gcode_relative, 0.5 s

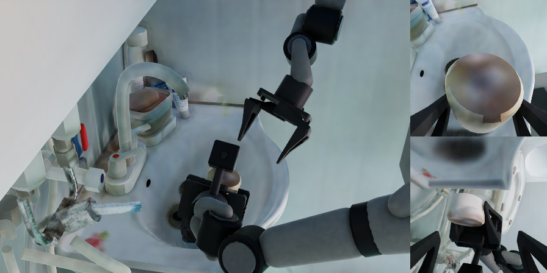R 335 141 307, 43 53 -73, -89 37 -26, 79. L 401 209 246, -3 -92 -40, -98 10 -15, 61. Camera 312 909 830, 14 -82 -55, -99 -16 0

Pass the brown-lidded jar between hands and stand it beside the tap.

T1 G91 G1 X48.7 Y-73.4 Z-30.5 A0.1 B-0.2 C-26.7 S80.4
T2 G91 G1 X120.4 Y-12.3 Z-44.0 A0.0 B5.8 C29.4 S45.7
